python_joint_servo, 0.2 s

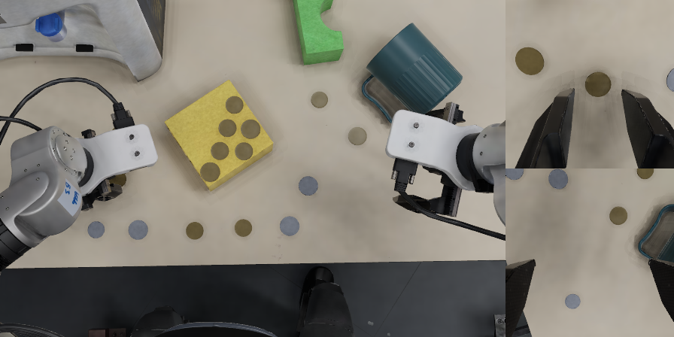R joints -71 -84 59 -4 38 30 64, 276 -186 102, 9 42 -90, 98 -21 -1, 84. L joints -53 66 -45 -19 -12 68 -62, 256 170 28, 6 -18 -98, -93 -36 1, 35. Camera 138 -15 852, 16 1 -99, 5 -100 0
right.servo_j([-1.234, -1.458, 1.037, -0.072, 0.668, 0.532, 1.118])
right.gripper.move(0.084)
left.servo_j([-0.923, 1.144, -0.781, -0.339, -0.202, 1.186, -1.088])
left.gripper.move(0.035)

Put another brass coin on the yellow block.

right.gripper.move(0.085)
left.servo_j([-0.892, 1.144, -0.774, -0.335, -0.202, 1.184, -1.064])
